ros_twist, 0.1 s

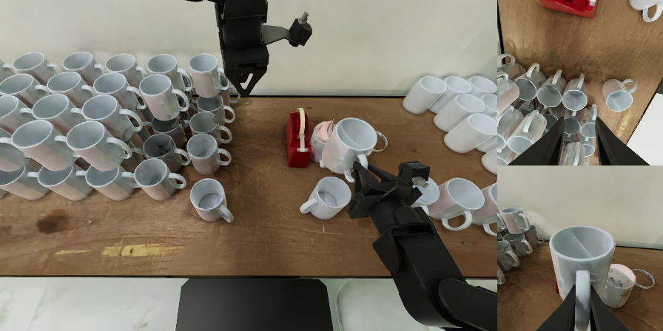R 431 -195 217, 97 11 -20, 11 -99 -1, 12. L 556 35 311, 5 0 -100, -99 -16 -5, 32. Base. Camera 217 26 593, 50 0 -87, 0 -100 0

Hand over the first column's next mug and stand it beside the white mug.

right_twist: {linear: {x: -0.059, y: -0.131, z: 0.001}, angular: {x: -0.01, y: -0.07, z: -0.28}}
right_gripper: {position: 0.000}
left_twist: {linear: {x: 0.000, y: 0.000, z: 0.000}, angular: {x: 0.00, y: 0.00, z: 0.00}}
left_gripper: {position: 0.032}
cmd_vel: {linear: {x: 0.000, y: 0.000}, angular: {z: 0.00}}
